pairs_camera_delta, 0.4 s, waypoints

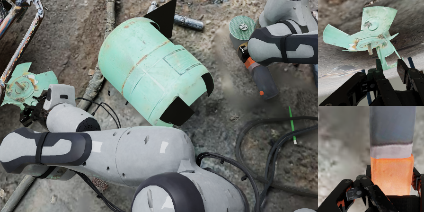R 333 -177 1021, 0 32 95, -93 36 -12, 57. L -393 -9 869, -69 -20 69, -63 64 -44, 29. Camera 945, 0 -31 -95

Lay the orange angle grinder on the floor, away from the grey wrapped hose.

R: position x=-4 y=+2 z=+1 rotation rx=+0.0 ry=-0.2 rz=+0.0 grip=-41 | L: position x=+1 y=+0 z=+1 rotation rx=+0.0 ry=+0.0 rz=+0.1 grip=+1
